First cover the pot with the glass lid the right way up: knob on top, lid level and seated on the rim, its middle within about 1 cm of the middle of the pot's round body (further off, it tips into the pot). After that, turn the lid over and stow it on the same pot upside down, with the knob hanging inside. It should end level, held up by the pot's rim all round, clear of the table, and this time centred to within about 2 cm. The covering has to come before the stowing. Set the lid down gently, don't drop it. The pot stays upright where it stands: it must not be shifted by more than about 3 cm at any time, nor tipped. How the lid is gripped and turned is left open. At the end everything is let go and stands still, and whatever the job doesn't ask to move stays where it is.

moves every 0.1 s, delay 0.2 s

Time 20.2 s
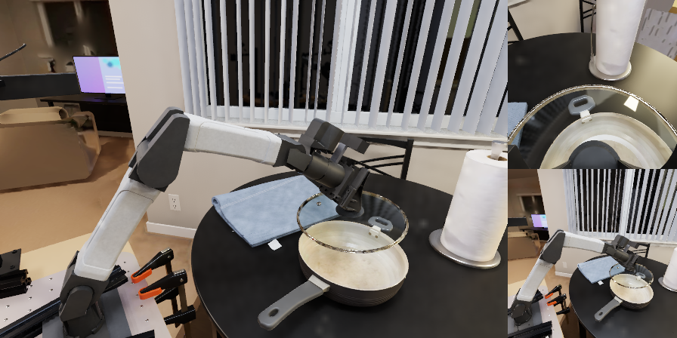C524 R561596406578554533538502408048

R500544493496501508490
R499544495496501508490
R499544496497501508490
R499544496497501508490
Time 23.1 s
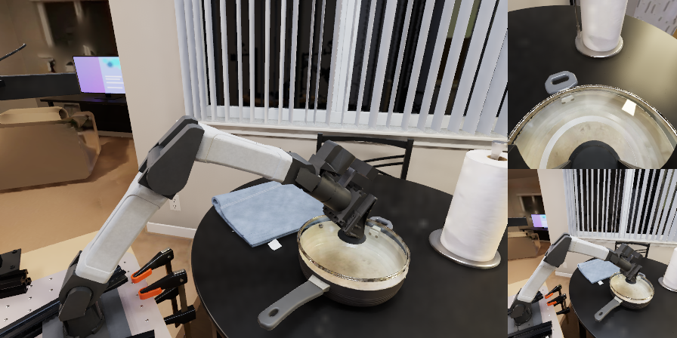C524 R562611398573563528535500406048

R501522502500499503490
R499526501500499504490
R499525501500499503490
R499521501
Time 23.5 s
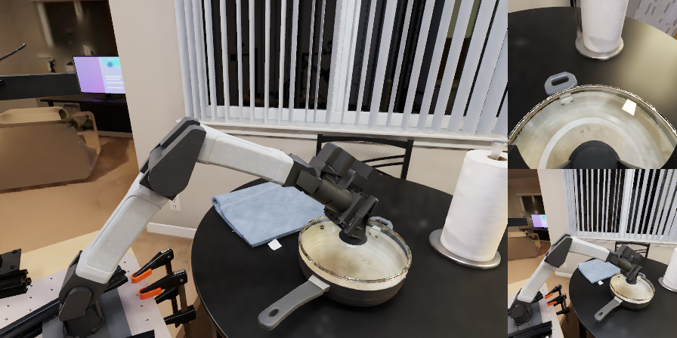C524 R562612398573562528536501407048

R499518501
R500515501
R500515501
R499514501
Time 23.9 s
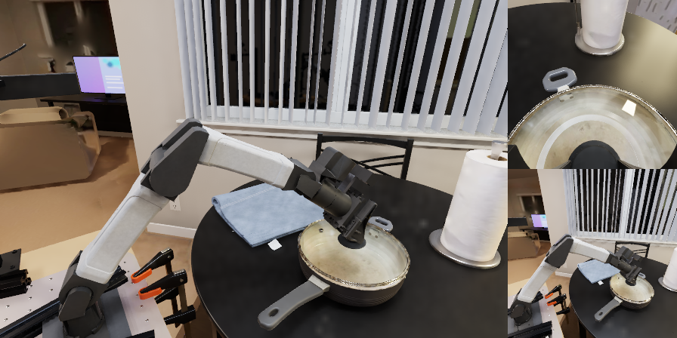C524 R562614398573563528536501407048

R499511501
R499506500
R499506499
R499506499
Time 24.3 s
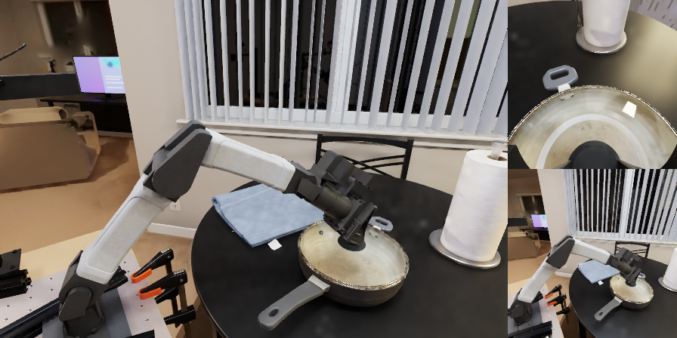C524 R562616399572563529537501407048

R499505499
R499504498
R499502498
R499502498
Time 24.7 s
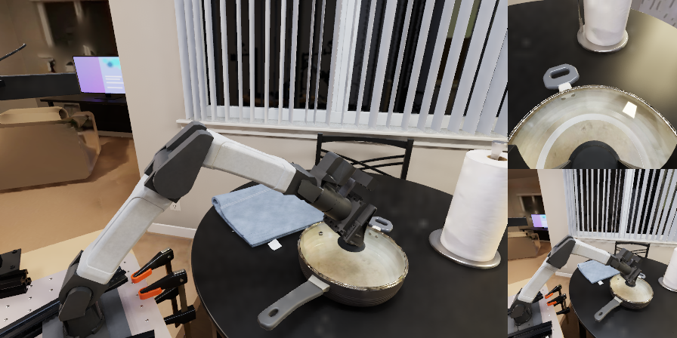C524 R562617399572563530537501407048

R499502498
R499502498
R499502499
R499501498
R499501498
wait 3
R499501499500500501527
R499501499500500501527
R500501499500500501525
R499500502500500500505
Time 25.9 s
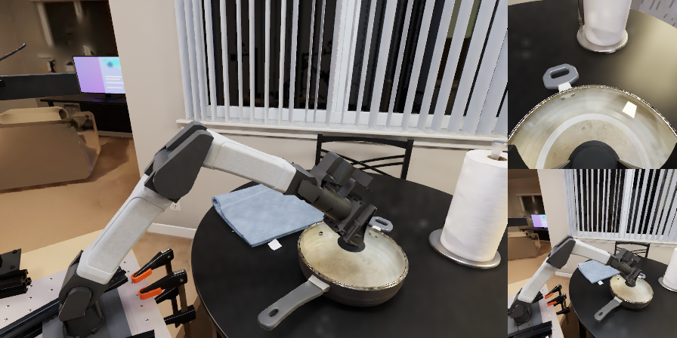C524 R563617398572563529537501407070

R499500505
R499500505
R499500504
R500500502
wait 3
R500500501500500500460
R500500501500500500460
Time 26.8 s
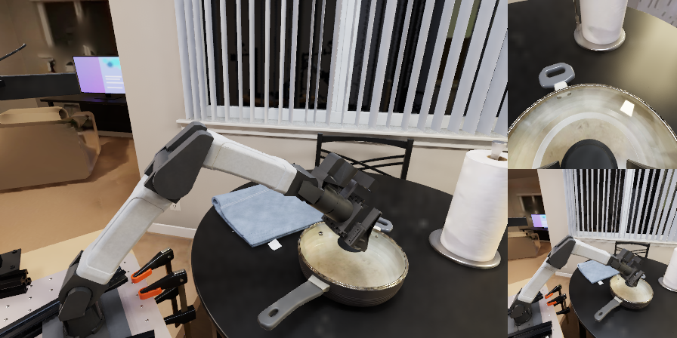C524 R563617397572564529536501407075

R500500501500500500460
R501500498499500500460
R501500498499500500460
R501500498499500500460
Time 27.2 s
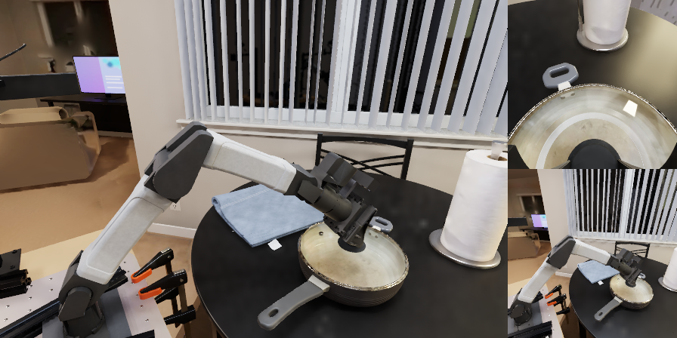C524 R562617399571564530537502407049

R504496499500500499490
R506492501
R510486503500500497490
R516480505501500495490
R516468505501500494490
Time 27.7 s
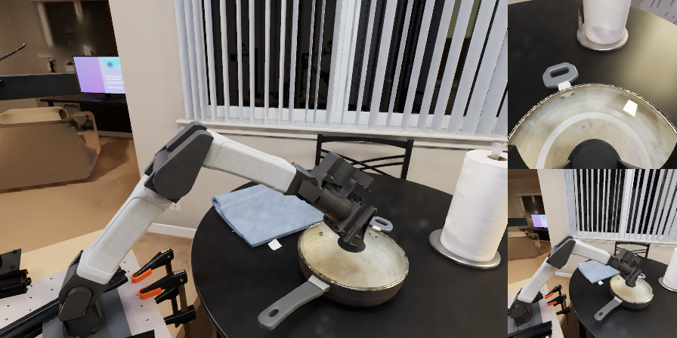C524 R562617399571564530537502407049

R516455504502500493490
R513446495504500493490
R510439487507500493490
R510443475511500492490
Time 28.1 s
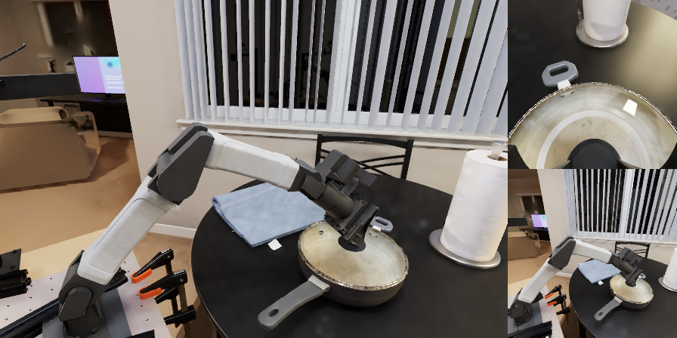C524 R562616398568568528537502407049

R509446463514501492490
R508449462512502492490
R507465462508503493490
R506478470506503493490
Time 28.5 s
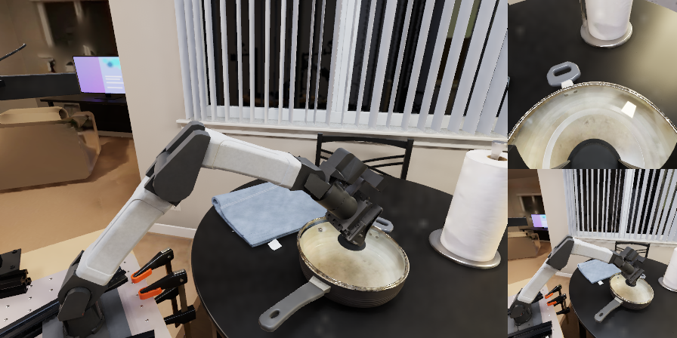C524 R562613393566566536538512408049

R502479487507499493490
R499472502506497493490
R498476507505496494490
R498481507504496494490
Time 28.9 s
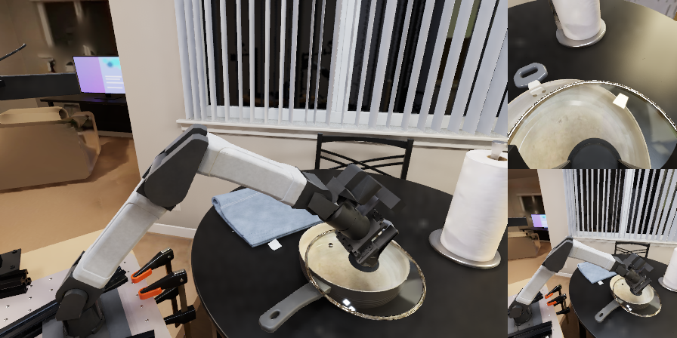C524 R564616382569565533532514406048

R498484507504496495490
R498487507503496496490
R498490506503496496490
R498493506503496497490
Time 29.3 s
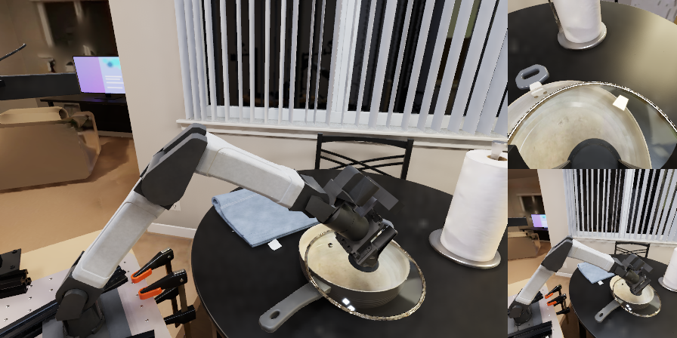C524 R564616382570563533532514406048

R498496506502496497490
R497499506502497498490
R497499506502497499490
R496498505502497499490
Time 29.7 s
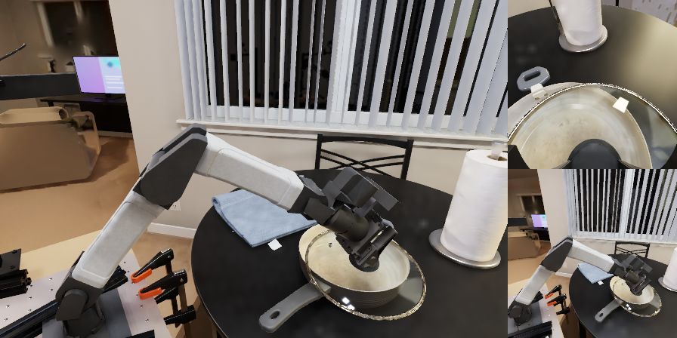C524 R565616382572561534533514407048

R496499505501497500490
R496499505501497500490
R496498505501497500490
R496498505501497500490
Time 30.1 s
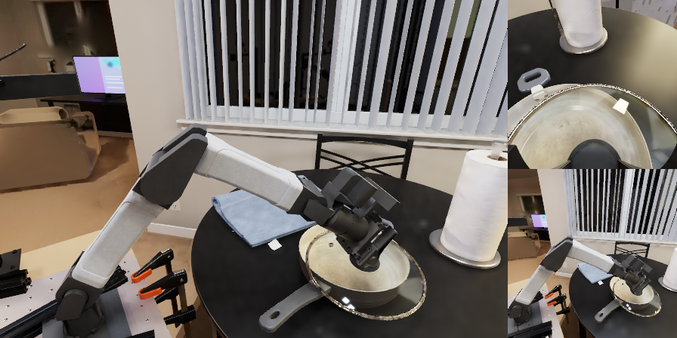C524 R565616382572561534533514407048

R496498505501497500490
R496498505501497500490
R496498505501497500490
R496499504501497500490
R497498504
R498499504
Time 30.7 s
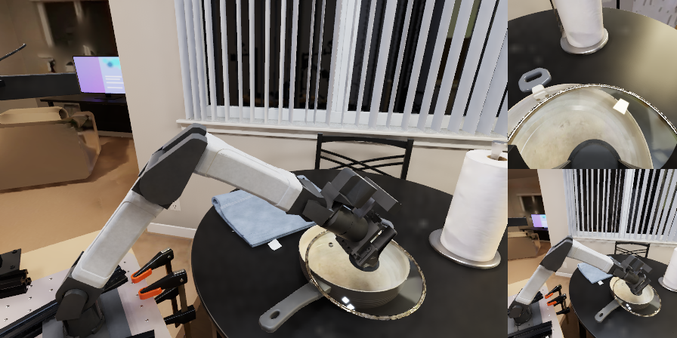C524 R564616382572560535534514407048

R498498503
R499498502
R499499502
R499499501
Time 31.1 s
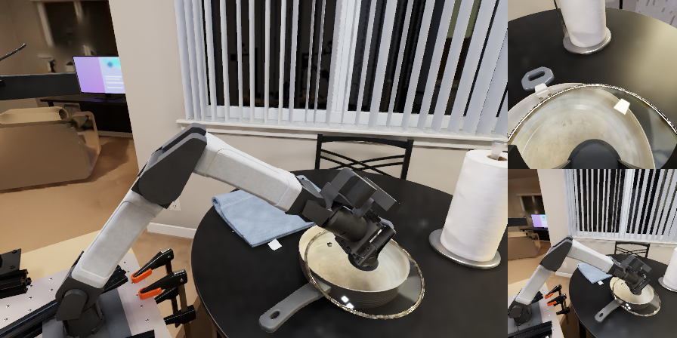C524 R564616383571560537535515408048

R499499501
R499498501
hold
hold
hold
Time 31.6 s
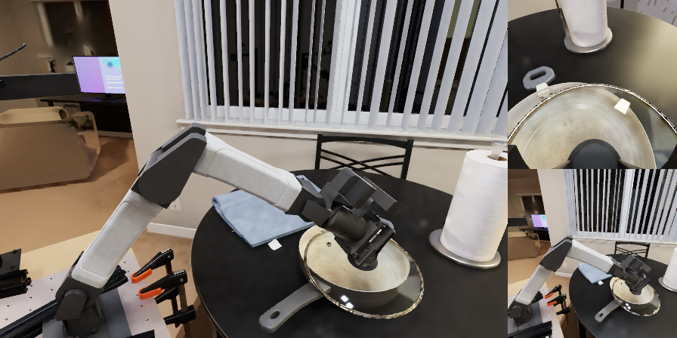C524 R564616383571560537536515408048

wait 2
R501499500500500500527
R501499501500500500527
R501499501500500500525
R504498497499502499505
R505498492499504498500
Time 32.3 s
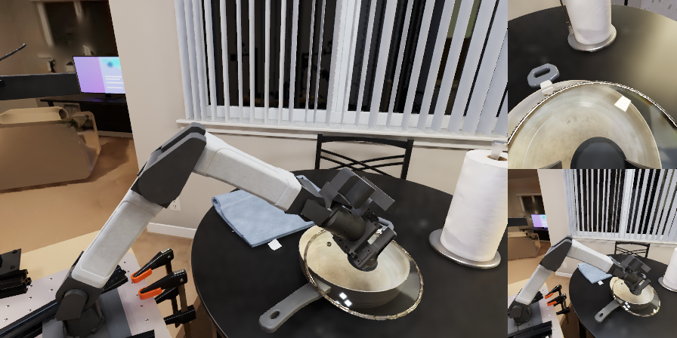C524 R562616385569561540538516409075

R505498492499503498500
R505498492499503499500
R504487491501504500500
R504475491504504500500
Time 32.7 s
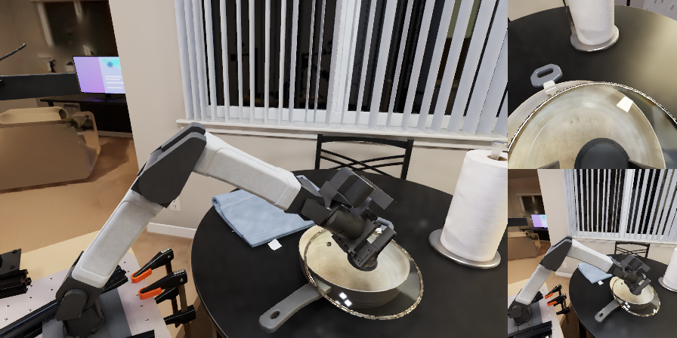C524 R563616385569560540538516409075

R506466484511504501500
R510458478517505500500
R511463472523505500500
R508473472526505501500
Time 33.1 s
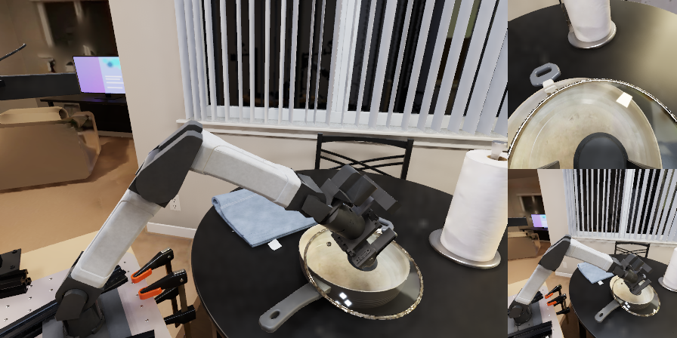C524 R562612381568561541533524409075

R505483476528504503500
R501491479528502505500
R498499480529501507500
R496506479529501509500
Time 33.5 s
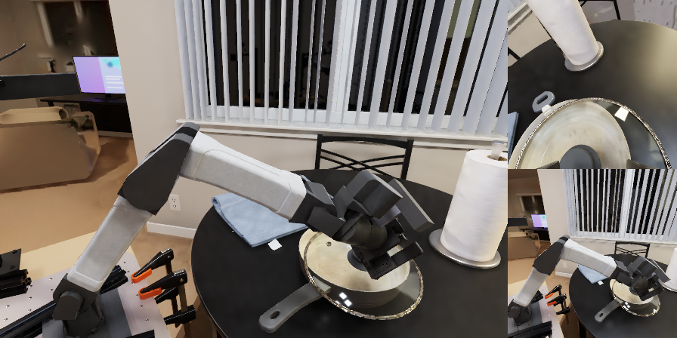C524 R566603369573549548526545415075

R495516478530501511500
R494525478530501513500
R494537476531501515500
R493547474531500517500
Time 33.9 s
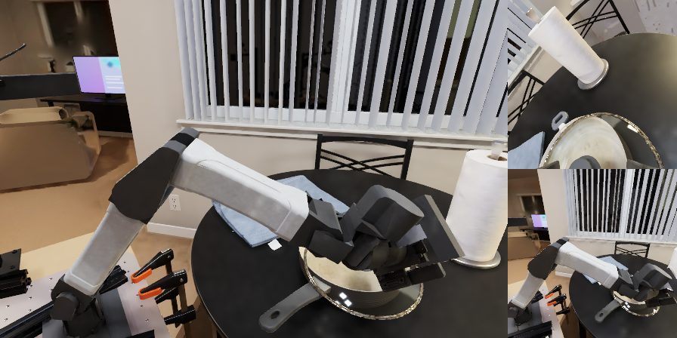C524 R568596358576533556524566429075

R493553472532500518500
R493553471532501518500
R493552475532501517500
R492552479532500517500
